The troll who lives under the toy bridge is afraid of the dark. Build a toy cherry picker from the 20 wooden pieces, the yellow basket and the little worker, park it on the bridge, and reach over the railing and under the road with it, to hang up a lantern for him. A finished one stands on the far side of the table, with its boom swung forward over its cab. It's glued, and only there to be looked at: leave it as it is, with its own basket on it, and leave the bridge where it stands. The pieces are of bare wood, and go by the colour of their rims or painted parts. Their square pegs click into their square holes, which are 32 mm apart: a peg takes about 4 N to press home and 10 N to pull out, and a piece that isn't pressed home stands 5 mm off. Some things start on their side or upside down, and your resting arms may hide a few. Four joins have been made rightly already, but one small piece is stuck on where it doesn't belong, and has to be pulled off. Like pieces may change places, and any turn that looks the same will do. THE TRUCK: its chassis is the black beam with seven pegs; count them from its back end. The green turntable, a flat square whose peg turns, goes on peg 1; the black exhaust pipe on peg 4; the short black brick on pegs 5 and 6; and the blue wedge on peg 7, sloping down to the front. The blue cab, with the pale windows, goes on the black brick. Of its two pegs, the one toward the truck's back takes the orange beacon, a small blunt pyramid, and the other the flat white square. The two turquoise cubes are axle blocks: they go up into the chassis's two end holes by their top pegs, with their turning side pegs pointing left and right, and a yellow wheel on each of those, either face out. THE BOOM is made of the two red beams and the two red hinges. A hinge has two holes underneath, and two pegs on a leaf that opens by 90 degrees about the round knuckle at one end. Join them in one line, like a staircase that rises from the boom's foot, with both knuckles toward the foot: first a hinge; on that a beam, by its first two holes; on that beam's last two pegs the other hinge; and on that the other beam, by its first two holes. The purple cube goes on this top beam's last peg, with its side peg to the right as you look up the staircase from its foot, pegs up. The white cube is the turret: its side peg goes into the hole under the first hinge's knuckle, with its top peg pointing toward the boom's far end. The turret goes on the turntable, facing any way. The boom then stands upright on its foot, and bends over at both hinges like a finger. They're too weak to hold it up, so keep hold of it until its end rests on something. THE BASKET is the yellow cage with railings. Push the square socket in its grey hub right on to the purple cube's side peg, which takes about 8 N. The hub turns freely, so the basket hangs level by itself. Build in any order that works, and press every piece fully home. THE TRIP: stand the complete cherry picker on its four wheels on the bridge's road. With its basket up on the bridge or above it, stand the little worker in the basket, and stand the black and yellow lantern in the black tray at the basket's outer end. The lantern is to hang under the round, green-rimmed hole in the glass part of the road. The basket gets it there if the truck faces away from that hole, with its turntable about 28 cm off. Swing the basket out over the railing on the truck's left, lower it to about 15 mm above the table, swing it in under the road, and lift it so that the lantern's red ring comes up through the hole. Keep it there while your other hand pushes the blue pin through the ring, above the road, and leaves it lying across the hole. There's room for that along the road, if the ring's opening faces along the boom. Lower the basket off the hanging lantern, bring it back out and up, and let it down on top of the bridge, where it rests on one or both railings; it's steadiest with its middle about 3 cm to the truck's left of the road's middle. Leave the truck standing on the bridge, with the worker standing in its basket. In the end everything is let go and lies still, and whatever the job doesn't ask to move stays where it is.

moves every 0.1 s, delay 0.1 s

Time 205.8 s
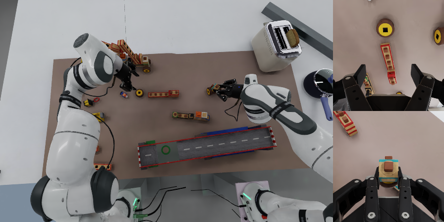C577 R570705331442571540556499583032e630604208 L462694334537593494516500599077e439617218

R464496481500492500490 L490492494502498518500
R458496481500491500490 L489492494503498520500
R465497485500493500490 L491492495503498516500
R463498486499492500490 L491491495503498516500
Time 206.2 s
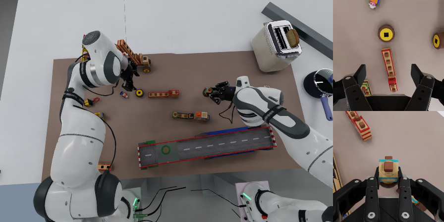C577 R560704326439570536550499587032e628604207 L462693333524597495516501599077e442616217

R461500487499492500490 L490491494503497516500
R455501486499491500490 L489491495503497518500
R463501488499493500490 L490491495503498515500
R461502488499492500490 L491491495503498513500
